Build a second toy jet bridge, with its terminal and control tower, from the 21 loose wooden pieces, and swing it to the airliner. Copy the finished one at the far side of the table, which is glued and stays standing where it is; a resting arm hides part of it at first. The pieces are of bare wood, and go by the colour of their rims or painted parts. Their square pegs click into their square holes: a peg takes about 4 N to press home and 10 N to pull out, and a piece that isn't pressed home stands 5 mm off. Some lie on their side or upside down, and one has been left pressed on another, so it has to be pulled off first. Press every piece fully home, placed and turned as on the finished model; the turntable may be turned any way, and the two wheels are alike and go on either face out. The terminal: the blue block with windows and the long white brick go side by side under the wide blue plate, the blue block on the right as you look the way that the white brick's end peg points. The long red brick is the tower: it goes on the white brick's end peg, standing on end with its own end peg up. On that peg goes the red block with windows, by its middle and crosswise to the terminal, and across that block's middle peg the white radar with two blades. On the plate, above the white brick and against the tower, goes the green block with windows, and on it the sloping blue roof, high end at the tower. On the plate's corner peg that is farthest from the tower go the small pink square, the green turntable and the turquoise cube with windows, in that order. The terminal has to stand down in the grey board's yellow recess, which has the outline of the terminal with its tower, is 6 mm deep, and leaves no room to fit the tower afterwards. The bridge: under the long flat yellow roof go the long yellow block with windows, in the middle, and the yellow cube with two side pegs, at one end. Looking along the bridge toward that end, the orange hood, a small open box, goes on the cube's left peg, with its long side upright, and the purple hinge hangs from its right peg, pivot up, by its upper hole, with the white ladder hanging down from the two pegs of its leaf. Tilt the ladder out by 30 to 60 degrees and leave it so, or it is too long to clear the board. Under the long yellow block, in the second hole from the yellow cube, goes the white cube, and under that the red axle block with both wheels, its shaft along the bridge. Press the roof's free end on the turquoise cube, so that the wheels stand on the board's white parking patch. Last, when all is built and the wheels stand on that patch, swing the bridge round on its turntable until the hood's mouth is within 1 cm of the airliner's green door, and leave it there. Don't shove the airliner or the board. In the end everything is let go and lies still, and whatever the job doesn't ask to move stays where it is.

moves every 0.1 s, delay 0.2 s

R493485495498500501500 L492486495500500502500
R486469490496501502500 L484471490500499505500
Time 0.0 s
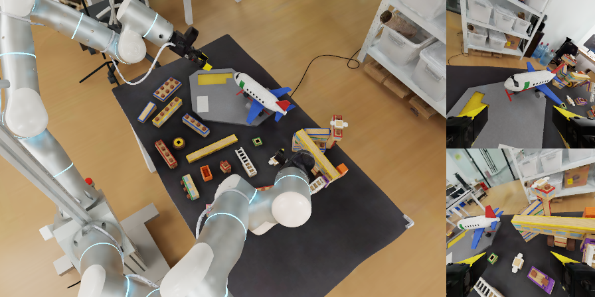C560 R561772394519565573577536448086e491676267 L487770503577563489519461410085e331691501

R477449486495501501500 L476454483502499508500
R471443482493501502500 L471445479503498509500
R455458480487502505500 L466454469503497514500
R442475479483504507500 L462467459503497518500
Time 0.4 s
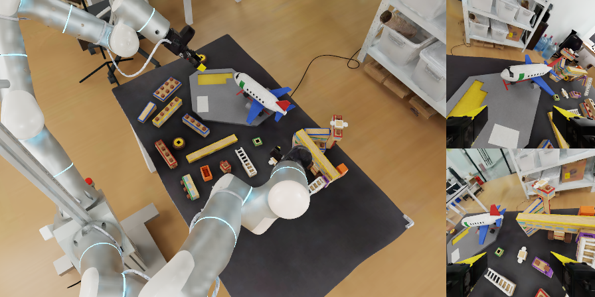C560 R554762390517572567574535443085e483670260 L479763496569572488525461411085e325682493

R432486480481504508500 L463472454504497519500
R430485483482503508500 L465472451504497519500
R431482487482502507500 L467473448504497519500
R431479490482502506500 L468475446503497519500
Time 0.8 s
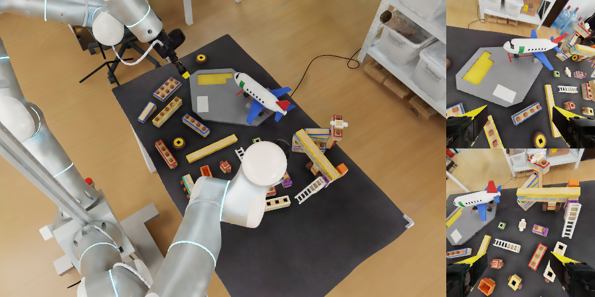C560 R529755378511591539564524427085e473669243 L459757477540591493544474414085e313673481

R431478491481502505500 L469476444504498519500
R433479490480503505500 L468479444504498519500
R448482494485502502500 L477483452503500515500
R464484497489501500500 L485487463502501510500
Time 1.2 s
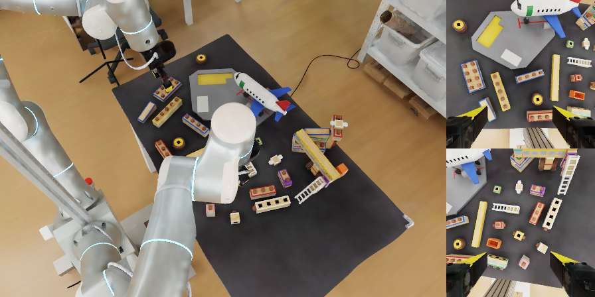C560 R501752370500600510557508418085e468667243 L443751457509600498556493418085e313670477

R481491499494501500500 L494493480502500505500
R495494503 L500496492
R500498502 L501498498
hold
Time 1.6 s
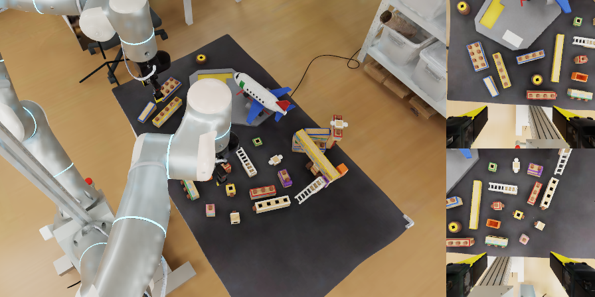C560 R492748369500600500556500417085e461661249 L439748448500600500556500417085e317668475

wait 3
Re513508495
Re525516491
Re531521489
Re530522490
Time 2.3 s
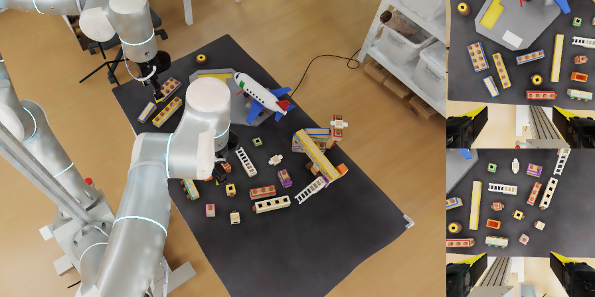C560 R492748369500600499556500417085e464663249 L439748448500600500556500417085e318668475

Re531524490
R502499497e534527490
R502500497e539532489
R501499497e541534489
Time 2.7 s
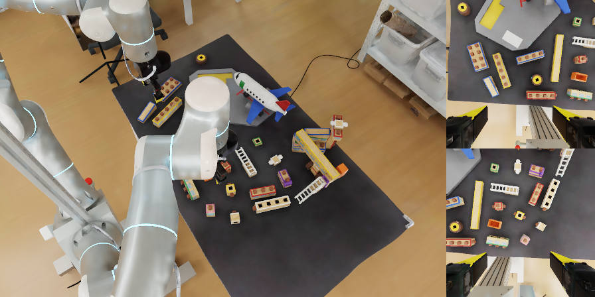C560 R492748370500600500557500418085e471667247 L439748448500600500556500417085e318668475

R499499498e536531490
R498498499e532528491
R497498499e527524491
R497497499e522521491
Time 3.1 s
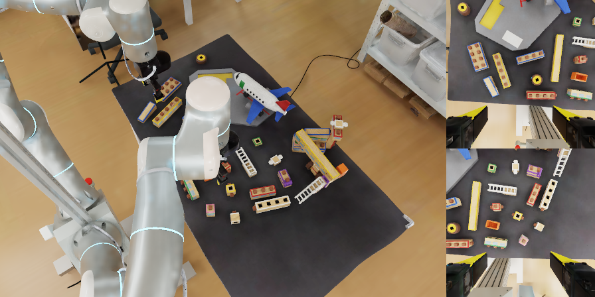C560 R493748370501600499556498417085e475671246 L439748448500600500556500417085e318668475

R497497498e517517492
R498497499
R499497499
R500498499
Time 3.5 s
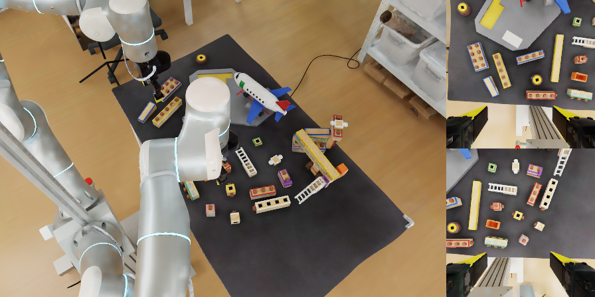C560 R492748370500600500556500417085e479674245 L439748448500600500556500417085e318668475

hold
hold
hold
hold
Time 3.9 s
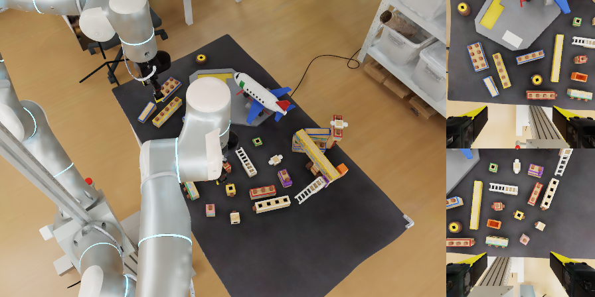C560 R492748370500600500556500417085e480675245 L439748448500600500556500417085e318668475

hold
hold
hold
hold
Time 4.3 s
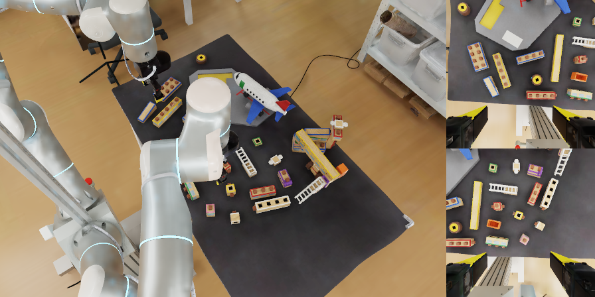C560 R492748369500600500556500417085e481676244 L439748448500600500556500417085e318668475

R515511500500502500460
R529521500500505500460
R544536498499508501473
R553543497499509501492
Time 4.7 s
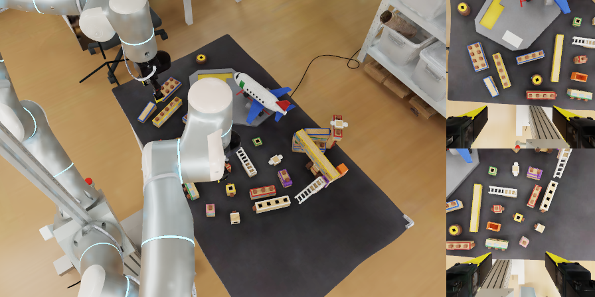C560 R496749370501600501555501416063e482676245 L439748448500600500556500417085e318668475

R556548495499509502500
R557548495498510502500
R558547496498510502500
R558546497499510501500
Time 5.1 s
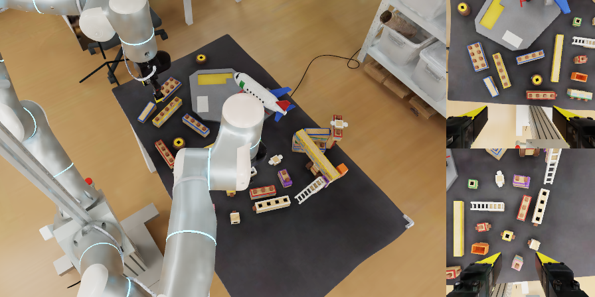C560 R518765371501600501544501410046e487678249 L439748448500600500556500417085e318668475

R558547497499510501500
R557547496499510501500
R558547496499510501500
R558546497499510501500
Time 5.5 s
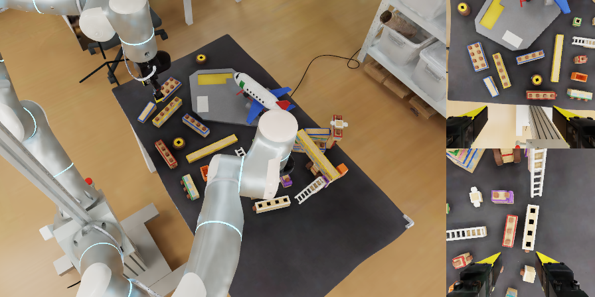C560 R541782371501600501532501405046e494682257 L439748448500600500556500417085e318668475

R543540497499507501500
R527534497499504501500
R512519498
R504509499
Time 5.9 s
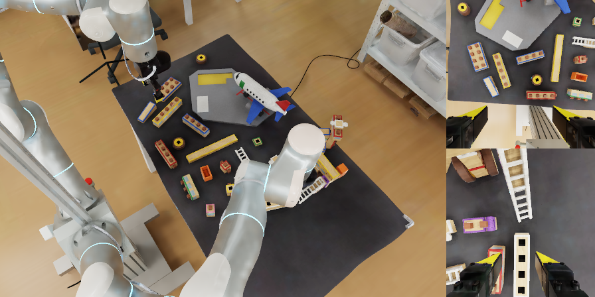C560 R557796371500600501523501403046e500686265 L439748448500600500556500417085e318668475

hold
hold
hold
hold
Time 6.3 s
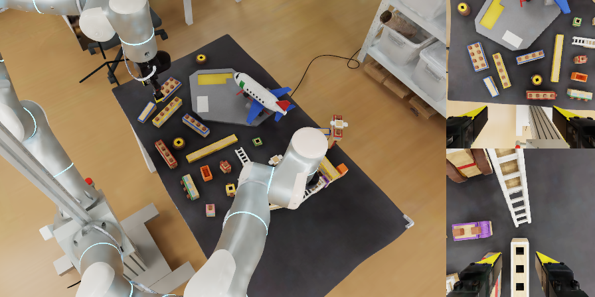C560 R558798370500600501523501403046e502688267 L439748448500600500556500417085e318668475

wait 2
R502514499
R503527499
R500535495
R497533495
R497521497
R497512498
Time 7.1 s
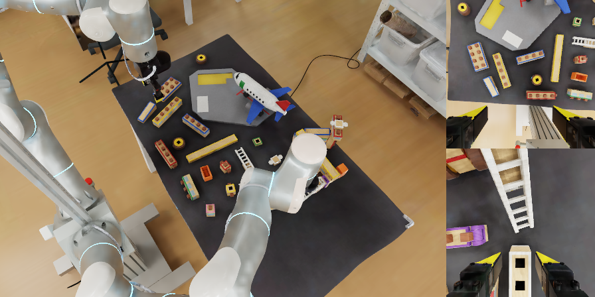C560 R560807371500600501523501403046e504690268 L439748448500600500556500417085e318668475

R499504499499501500460
R499502499499501500460
R499501499500500500468
R499501500500500500469
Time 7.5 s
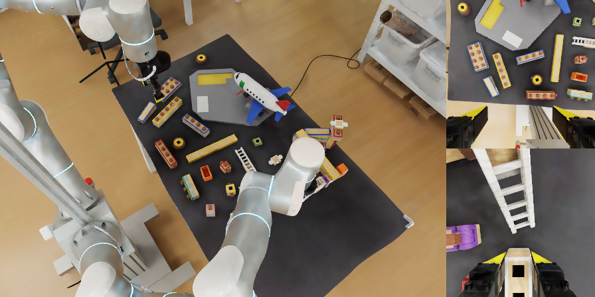C560 R560811370500600500522500402031e505691269 L439748448500600500556500417085e318668475

R499501500500500500469
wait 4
R499483499 L509502500493496496460
R499466499 L518503500487492492460
R491454518508503505490 L523508505480486490472
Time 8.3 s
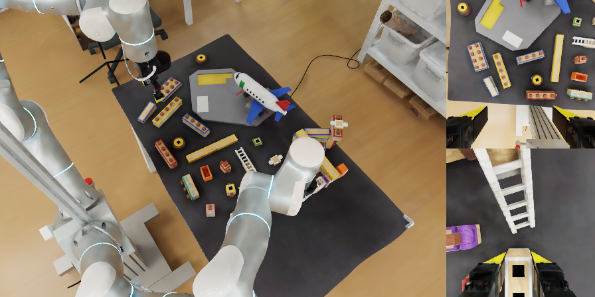C560 R559810369499600499522499402031e504690268 L441747446503600496557495418071e317669476

R482452535517506509490 L526511506475484490492
R474459544522508513490 L525515508473484491500
R469466547524509516490 L524518508472484493500
R467471547523509519490 L524519506471485495500
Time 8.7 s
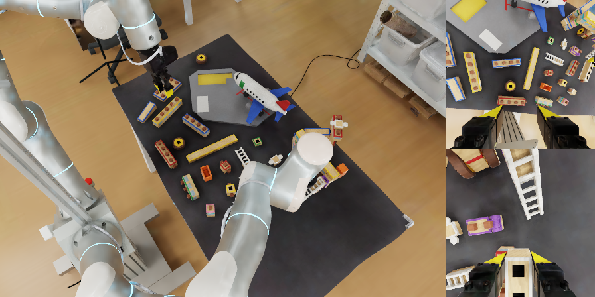C560 R551795379487598518513520403031e502689265 L455746446525591467566459437044e316671479

R466472546523508520490 L525520504471486496500
R467472548523508520490 L525520501471488497500
R465473548522507521490 L526520497470490497500
R464473548522506522490 L527518496468492497500
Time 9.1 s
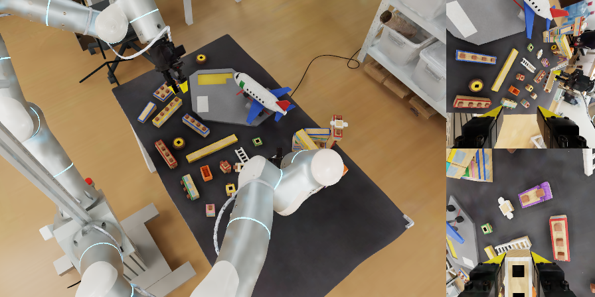C560 R537784398466579551491551414031e504693262 L467748448543567440569433474044e319674484

R465473548521506523490 L527518495468493498500
R465473548521505524490 L529516496468494499500
R464472548521504524490 L531514495467496499500
R464472548520503525490 L532512495468498499500
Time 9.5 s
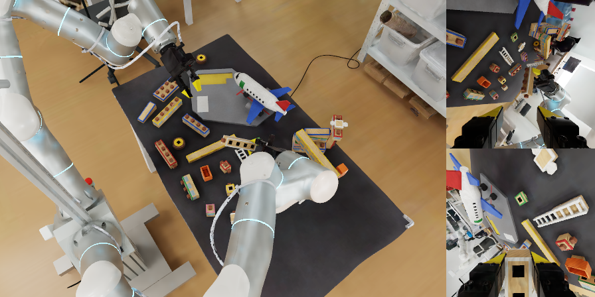C560 R523774416451547573465566434031e510702263 L480750447554533423565425514044e330681492

R464472549521502525490 L533512496469499499500
R472477540517502521490 L529510487481500500500
R479483530512501517490 L523510477494500501500
R491488516507500508490 L513502480
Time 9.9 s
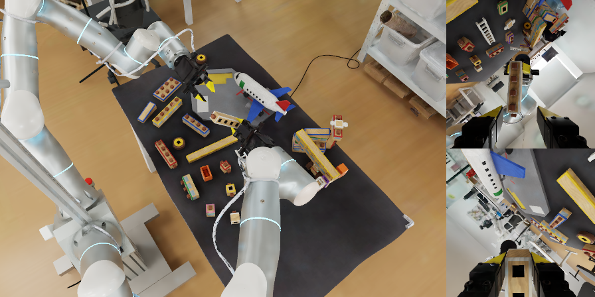C560 R509765434444509583441566453031e518716268 L492753445557501418563436543044e342691500

R499493506503500503490 L504498487
R503495501 L500500497
R502496501
R501496501
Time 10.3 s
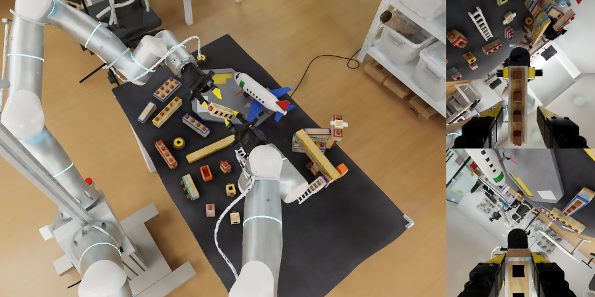C560 R507763438444501583437564457031e520724271 L495753440556500417563436543044e347694501

R500496501
R500497500
hold
hold
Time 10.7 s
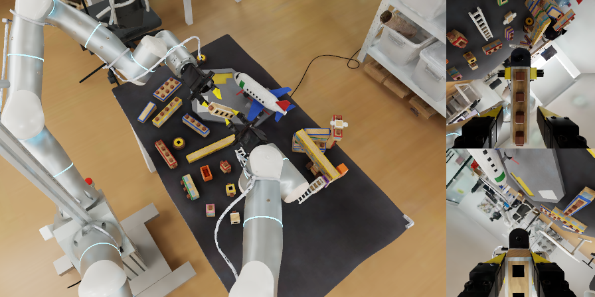C560 R507762438444500583437564457031e520724271 L495753440556500417563436543044e347694501

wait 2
L509501489
L518502478499500499500
L519499470
L516498470
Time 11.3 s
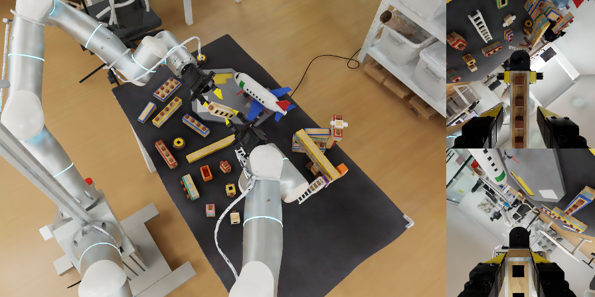C560 R507762438444500583436564457031e520724271 L498754438558500418562435544044e350695501

L510497481
L505497488
L503499496500500500460
L502499498500500500460
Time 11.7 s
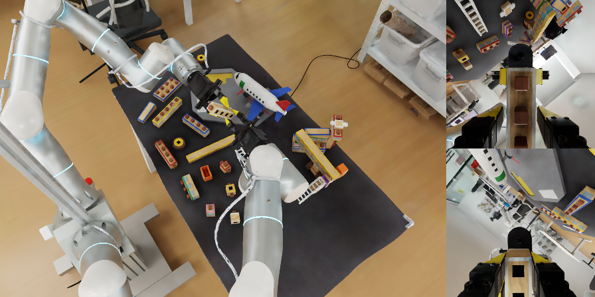C560 R507762438444500583436564457032e520724271 L502754431557499417563436544044e355696501

L501499499500500500469
L501499499500500500469
L500499499500500500469
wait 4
R500500500500500500516
R500500500500500500516
R500500500500500500514
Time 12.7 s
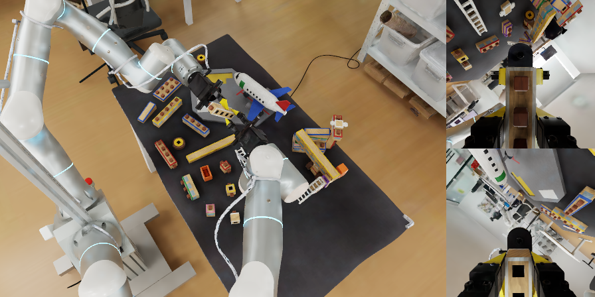C560 R507762438444500583436564457032e520724270 L502754431557499418563436544031e355696501

hold
hold
hold
hold
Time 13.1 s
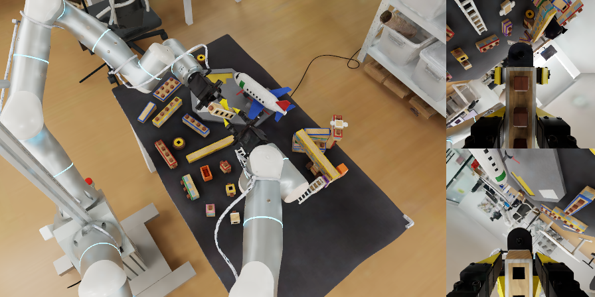C560 R507762438444500583436564457046e520723269 L502753430557499418563436544031e355696501

R508501488
R517501475
R525501468
R527501466
R517501479
R509501492
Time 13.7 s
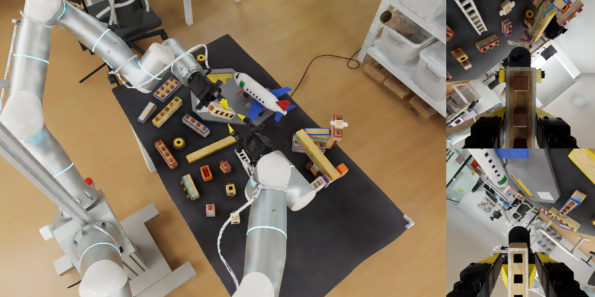C560 R513762427444499583437564457046e519723263 L502753430557499418563436544031e355696501

hold
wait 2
L485508509505500505490
L470515518509500510490
L454522531514499515490
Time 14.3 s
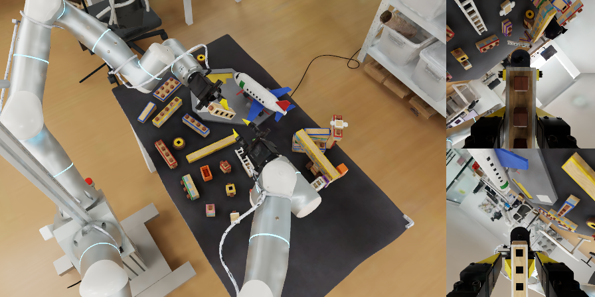C560 R515762425444500583436564457046e518722260 L500755431556502417565437542031e352694500

L445526537517498518490
L441528542519496519490
L439527542519496519490
L439526542518495518490
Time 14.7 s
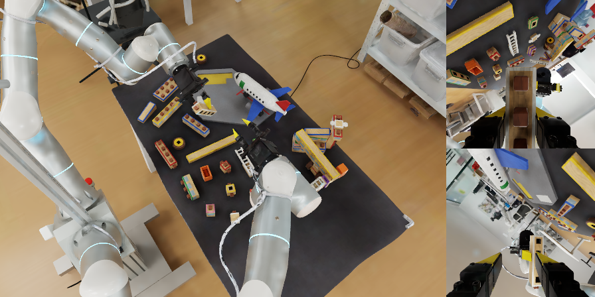C560 R515762425444500583436564457046e518722260 L483764440552529420578446531031e340686496

L440526543518494518490
L440526543518494518490
L442524542519494517490
L443523544519494516490
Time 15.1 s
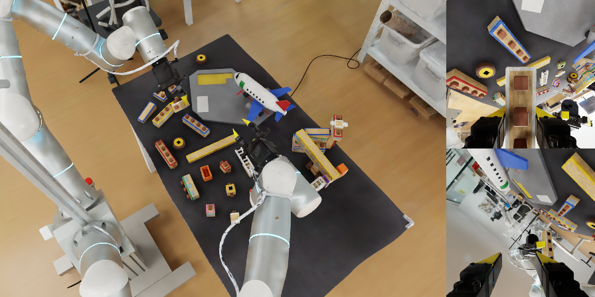C560 R515762425444500583436564457046e518722260 L459776454543562434590463524031e323678488

L443521543519494515490
L443522544519493515490
L444521542519493515490
L444521541520492514490
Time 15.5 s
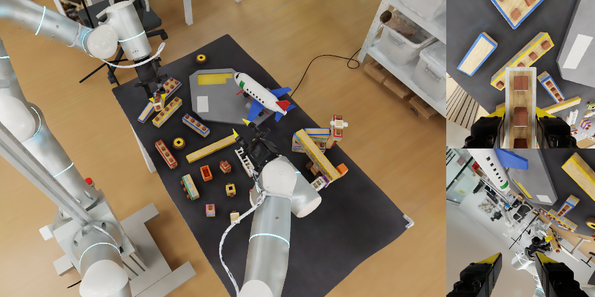C560 R515762425444500583436564457046e518722260 L432790471525588461596483523031e308674481

L446520540520493513490
L445521538519493513490
L446522538520493513490
L470526522512496507490
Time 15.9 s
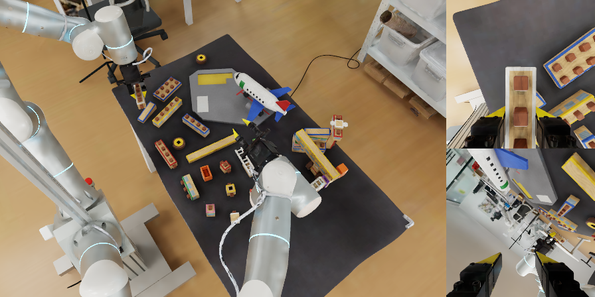C560 R515762425444500583436564457046e518722260 L408801486506599490595497530031e299674477

L494529505
L497523498
L494514496
L499504498
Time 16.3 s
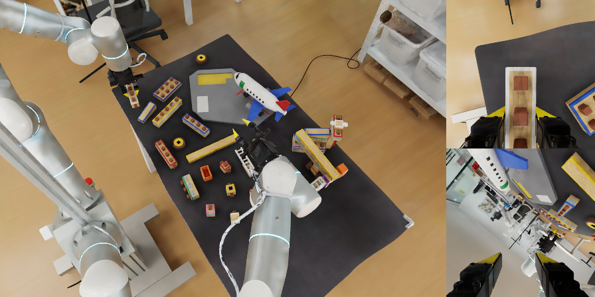C560 R515762425444500583436564457046e518722260 L400810492501600500594499533031e298674476

hold
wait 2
L500509499
L500518499
L497518498
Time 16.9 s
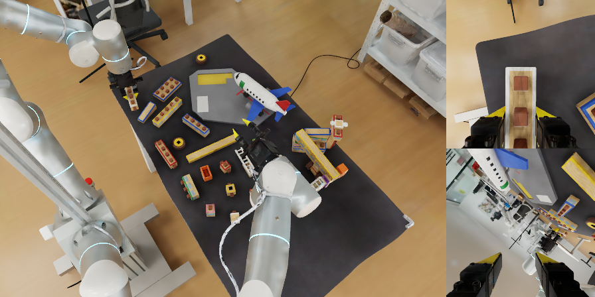C560 R515762425444500583436564457046e518722260 L401811492501600501594499533031e301674478

L496513498
L498505499
L499502500
hold
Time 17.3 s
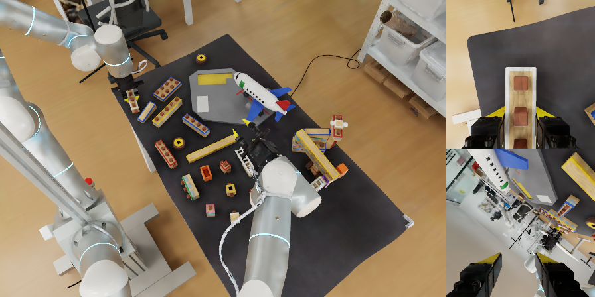C560 R515762425444500583436564457046e518722260 L400816492500600500594500533031e305674479

hold
L500500500499500500516
L500500500499500500516
L500500501500500500513
hold
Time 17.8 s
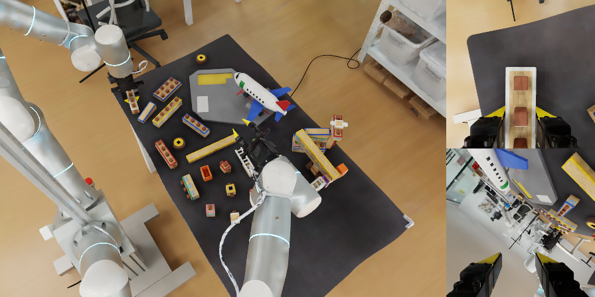C560 R515762425444500583436564457046e518722260 L400816492500600499594500533044e305674479

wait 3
L500489500
L500478500
L504468501
L506466502
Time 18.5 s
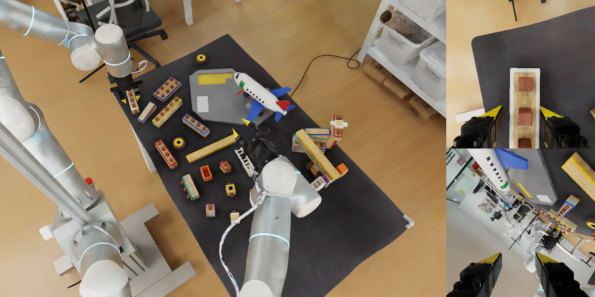C560 R515762425444500583436564457046e518722260 L399814491498600499594502533045e302674478

L506477502501500497500
L505488502
L501496501
L501499499
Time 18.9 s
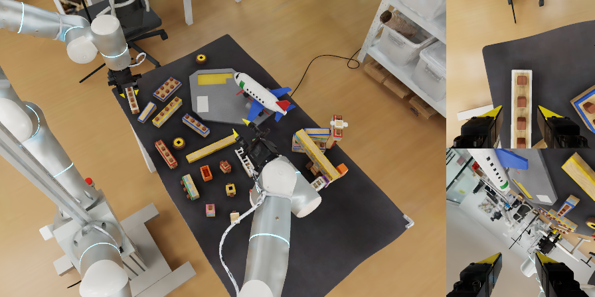C560 R515762425444500583436564457046e518722260 L400805492500600499594500534045e296675475

hold
hold
L518498507500513500532
L535496516500525500532
L554495527501535500519
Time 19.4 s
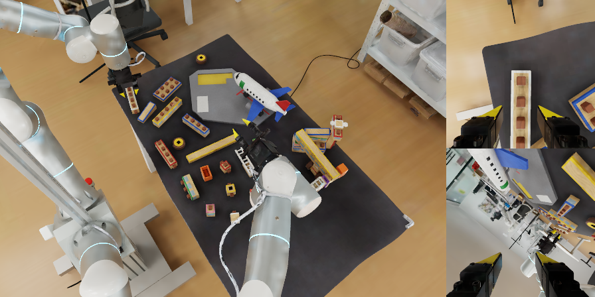C560 R515762425444500583436564457046e518722260 L402805492501600499597500526058e299674477

L565496532501542500500
L570497534501543501500
L571498534501543501500
L553505525501529500500
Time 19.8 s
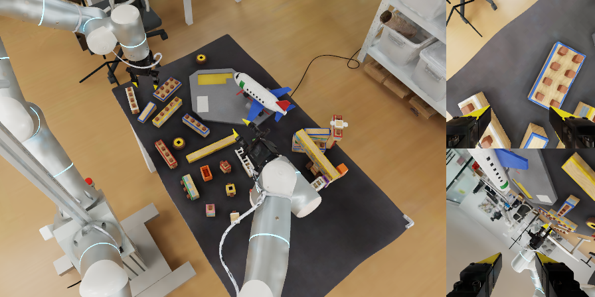C560 R515762425444500583436564457046e518722260 L421802502501600499597499474077e314674482

L534513516501515500500
L513513507500507501500
L504508503
L501503502
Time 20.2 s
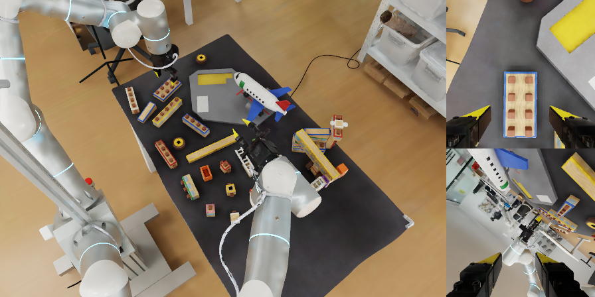C560 R515762425444500583436564457046e518722260 L439804510500600499580499440077e331678488

hold
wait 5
L497514497
L494528493
L490535492
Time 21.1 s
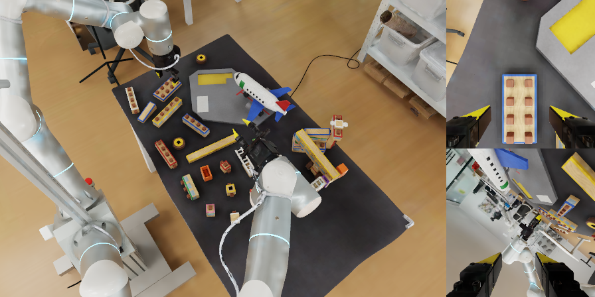C560 R515762425444500583436564457046e518722260 L441805511502600500580499440077e334679490

L491533494
L495521498
L496513498
L498505499500499501460
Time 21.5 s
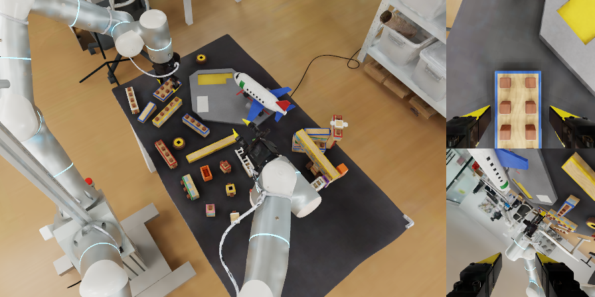C560 R515762425444500583436564457046e518722260 L439816509501600500580499440077e337681491

L498502500500499500460
L498501500500500500460
L498501500500500500460
L498501500500500501460
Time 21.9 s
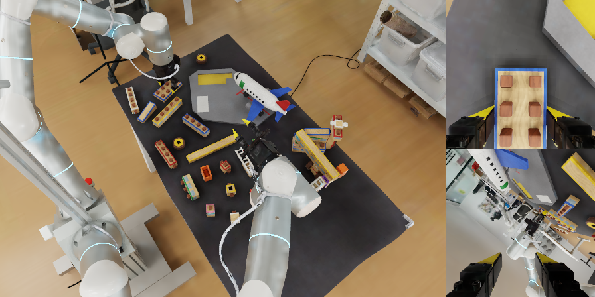C560 R515762425444500583436564457046e518722260 L439817509501600499580499440063e338682492

L498501500
hold
hold
hold
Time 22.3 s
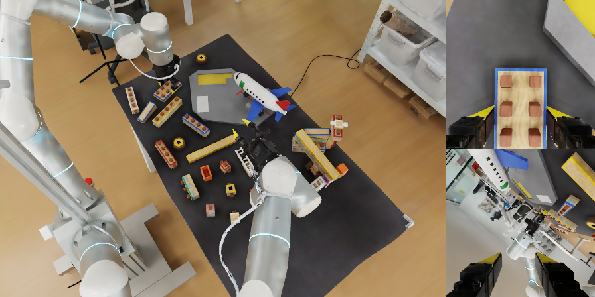C560 R515762425444500583436564457046e518722260 L438817509500600499580499440063e337681491

L499483500
L499465500
L516453490501514498490
L532452479501528496490
L544464465500538496490
L547475460500543497490
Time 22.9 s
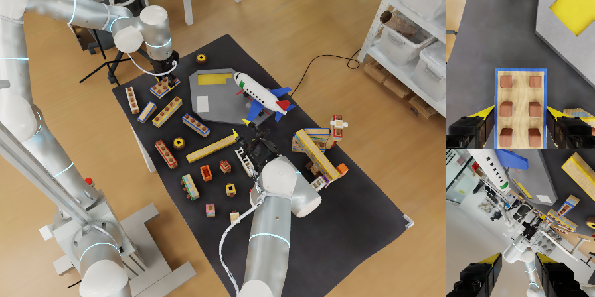C560 R515762425444500583436564457046e518722260 L438807507498600499571501430063e335679489

L547487456500544499490
L547493454500545499490
L548496453500545498490
L547497453499544499490
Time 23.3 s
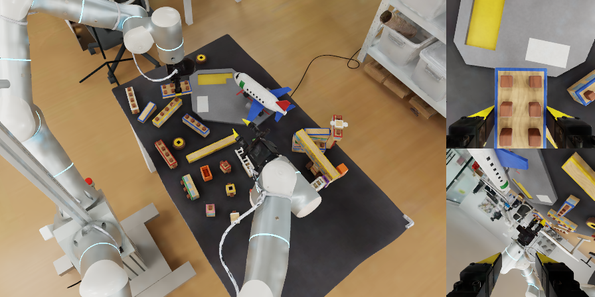C560 R515762425444500583436564457046e518722260 L455799491499600500508500400063e344680489

L546497453499545499490
L547497454500545498490
L533507467500528499490
L520517480499511499490
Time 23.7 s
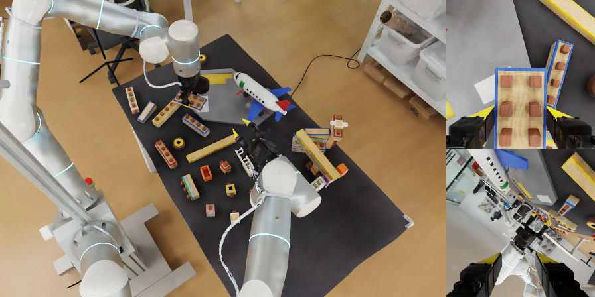C560 R515762425444500583436564457046e518722260 L469799477499600500452500412063e355683489

L508514493499504500490
L502507498
L503500499
L503498499
